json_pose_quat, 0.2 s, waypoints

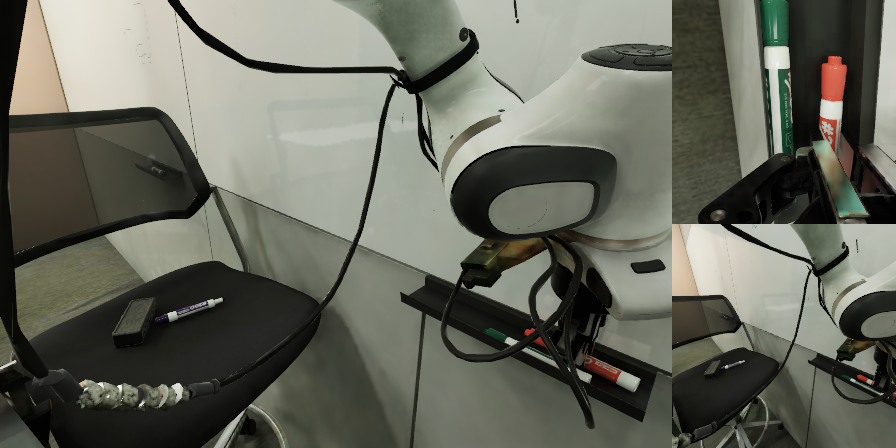R 621 -411 2, 34 -8 -94, 91 -23 35, 17. Camera 168 -373 310, 75 54 -37, 58 -81 -1
{"arm": {"position": [0.621, -0.411, 0.002], "rotation": [0.137, 0.778, 0.603, 0.111], "gripper": 0.017}}

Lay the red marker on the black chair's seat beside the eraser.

{"arm": {"position": [0.610, -0.399, 0.037], "rotation": [0.136, 0.772, 0.611, 0.107], "gripper": 0.000}}
